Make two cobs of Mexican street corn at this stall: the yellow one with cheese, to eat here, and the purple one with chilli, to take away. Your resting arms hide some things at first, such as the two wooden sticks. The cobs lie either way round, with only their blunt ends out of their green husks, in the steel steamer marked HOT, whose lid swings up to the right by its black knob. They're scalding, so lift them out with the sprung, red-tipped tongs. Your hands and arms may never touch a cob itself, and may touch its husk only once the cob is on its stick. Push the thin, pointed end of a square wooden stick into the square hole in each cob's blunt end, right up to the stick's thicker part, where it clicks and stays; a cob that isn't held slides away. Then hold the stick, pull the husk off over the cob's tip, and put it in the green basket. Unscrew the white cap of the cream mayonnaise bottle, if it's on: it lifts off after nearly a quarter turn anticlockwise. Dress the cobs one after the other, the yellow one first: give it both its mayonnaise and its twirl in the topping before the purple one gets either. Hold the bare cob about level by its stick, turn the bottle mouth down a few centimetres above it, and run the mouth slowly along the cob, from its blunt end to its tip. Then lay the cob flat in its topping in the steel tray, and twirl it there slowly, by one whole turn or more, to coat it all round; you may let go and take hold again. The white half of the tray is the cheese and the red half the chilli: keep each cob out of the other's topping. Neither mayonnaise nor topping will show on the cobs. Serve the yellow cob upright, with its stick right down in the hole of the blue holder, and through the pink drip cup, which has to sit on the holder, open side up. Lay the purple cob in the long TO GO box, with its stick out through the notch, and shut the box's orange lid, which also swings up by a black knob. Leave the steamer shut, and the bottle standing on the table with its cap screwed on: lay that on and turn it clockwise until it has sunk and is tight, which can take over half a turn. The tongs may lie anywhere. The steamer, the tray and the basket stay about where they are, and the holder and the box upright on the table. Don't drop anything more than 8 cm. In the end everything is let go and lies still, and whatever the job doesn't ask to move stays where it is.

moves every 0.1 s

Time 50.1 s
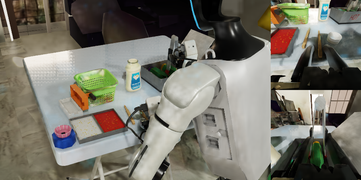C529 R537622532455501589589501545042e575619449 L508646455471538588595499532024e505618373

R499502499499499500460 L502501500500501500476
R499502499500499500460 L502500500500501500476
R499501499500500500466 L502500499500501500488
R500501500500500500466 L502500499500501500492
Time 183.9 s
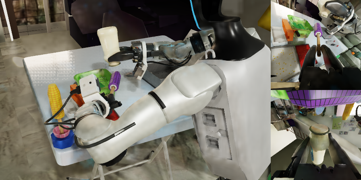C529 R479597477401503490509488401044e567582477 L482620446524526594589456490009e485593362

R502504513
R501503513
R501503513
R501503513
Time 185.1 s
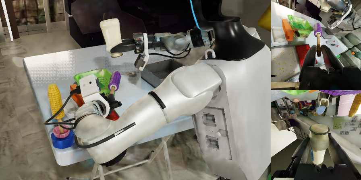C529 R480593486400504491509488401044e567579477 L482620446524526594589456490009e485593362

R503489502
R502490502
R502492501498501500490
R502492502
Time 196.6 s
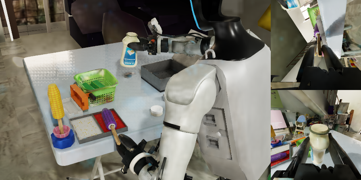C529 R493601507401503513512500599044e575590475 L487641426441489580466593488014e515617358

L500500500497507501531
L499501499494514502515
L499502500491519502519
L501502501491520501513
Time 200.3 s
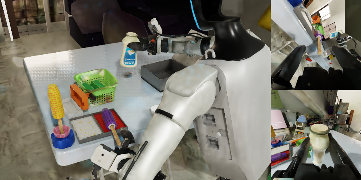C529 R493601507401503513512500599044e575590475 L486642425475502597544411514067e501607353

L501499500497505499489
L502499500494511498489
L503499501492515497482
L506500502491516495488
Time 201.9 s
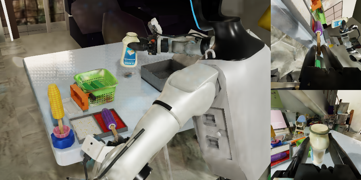C529 R493601507401503512512500599044e575590475 L487641426502520598547413517009e494598351

L499500500493500522491
L500500500493501524491
L500501499493501524491
L501501500493501524492e504500495
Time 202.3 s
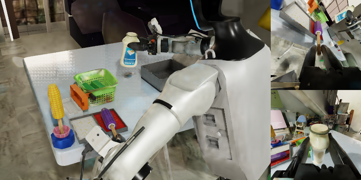C529 R493601507401503512512500599044e575590475 L487641426496528596569431523009e494597350

L501501499493500523492
L500500500492500523492
L500500500492501524492
L500500500493501524492
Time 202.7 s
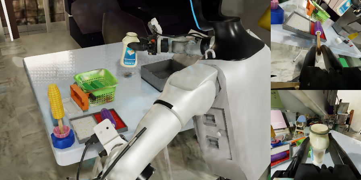C529 R493601507401503512512500599044e575590475 L487641426488534593585455528009e495597349

L501500500493501524492
L501500500493501523492
L502500500493501523492
L502501500492501523492
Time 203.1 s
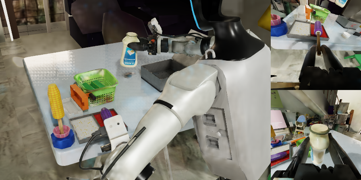C529 R493601507401503512512500599044e575590475 L486641426478537590594483530009e495597349

L502501500492501523492
L502501500492501523492
L502501500493501523492
L502501500492501523492
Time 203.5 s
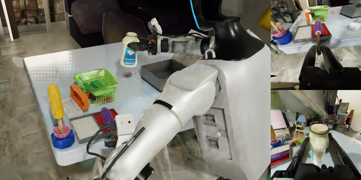C529 R493601507401503512512500599044e575590475 L486641425468537587595512530009e495597350

L502500500492501523492
L503500500492501523492
L503501500492501523492
L502501500492501524492
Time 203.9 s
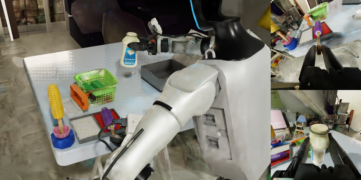C529 R493601507401503512512500599044e575590475 L486641426458535584588540527009e495599351

L502501499492501524492
L502501499492501523492
L502500499492501523492
L502500500492501523492
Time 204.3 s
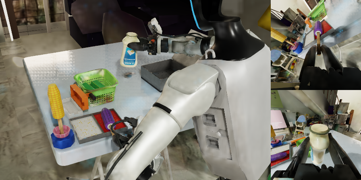C529 R493601507401503512512500599044e575590475 L486641425450529581573565522009e496602353

L502500499492501524492
L502500499492501524492
L502500499492501524492
L502500499492501524492
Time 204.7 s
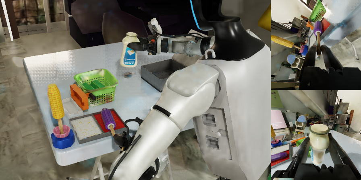C529 R493601507401503512512500599044e575590475 L486641425444522580555582516009e497605355

L502500499492501524492
L502500499492501524492
L502500500492501524492
L502500500492501524492
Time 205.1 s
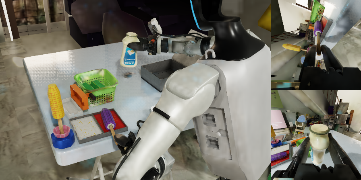C529 R493601507401503512512500599044e575590475 L485641425439512578527596507009e498608358

L503500500495501516492
L503500499497501508492
L503500500
L503500500
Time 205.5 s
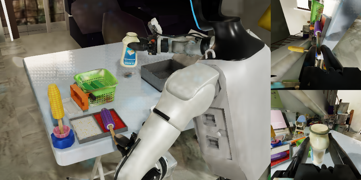C529 R493601507401503512512500599044e575590475 L485641425438508578517599503009e499610359

L503500501
L504500501
L503500501
L503500501
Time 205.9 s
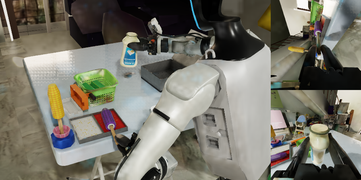C529 R493601507401503512512500599044e575590475 L486641425438508578517599503009e499610359

hold
hold
hold
hold
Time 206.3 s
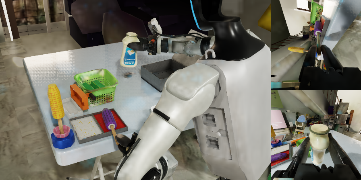C529 R493601507401503512512500599044e575590475 L486641425439508578517599503009e499610360

hold
L500500500498500508492
L500500500495501516492
L499500499493501522492
L498500498492500524492
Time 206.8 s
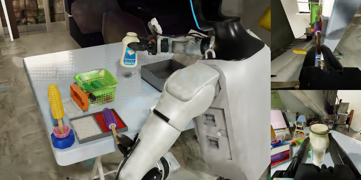C529 R493601507401503512512500599044e575590475 L486641426438502579500600498009e500612361

L499500498492500524492
L499500498492500525492
L499500498491501525492
L499500498491500525492
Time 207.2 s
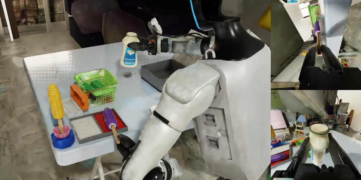C529 R493601507401503512512500599044e575590475 L486640426440491580472596490009e502614365

L499500498491500525492
L499500498491500524492
L499500498491501525492
L500500499492501525492
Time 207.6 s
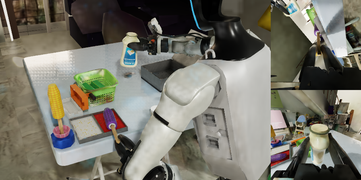C529 R493601507401503512512500599044e575590475 L486640426444482581447583482009e503616368

L500500499492501525492
L499500498491500525492
L499501498494500517492
L499501498496500509492
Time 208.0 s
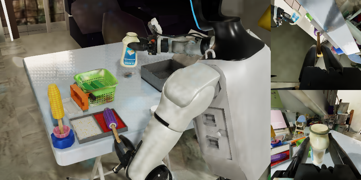C529 R493601507401503512512500599044e575590475 L487640426450476583429567477009e505617370

L497494498502498495492
L496487498505496486492
L496482498508495480492e494493486
L497483499509495479492e497494486
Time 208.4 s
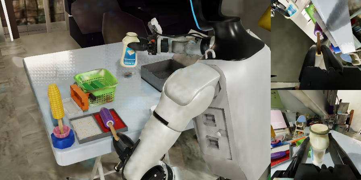C529 R493601507401503512512500599044e575590475 L486637425442481579443579477009e503615367

L497482499512495480492
L494483500512495480492
L493488498511494480492
L492490497511494480492
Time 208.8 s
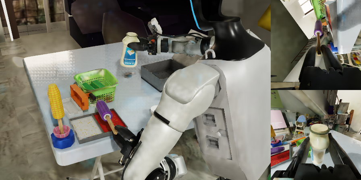C529 R493601507401503512512500599044e575590475 L484631424433486573465593486009e503614363

L492495496511493479492
L490496495511494479492
L490498495511494479492
L490499495512494479492e509498487
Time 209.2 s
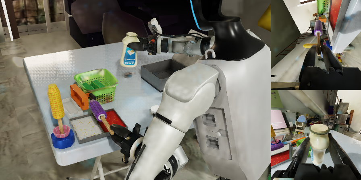C529 R493601507401503512512500599044e575590475 L482631422425495566490599496009e504613360

L489499498512494479492e510500489
L487498501513494480492
L485495506514495481492
L485499507514495480492
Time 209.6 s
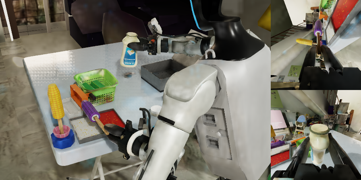C529 R493601507401503512512500599044e575590475 L478631423421505561514599510009e507613357

L484500510514496479492
L483501512514496479492
L481501515513497479492
L480501517514497479492
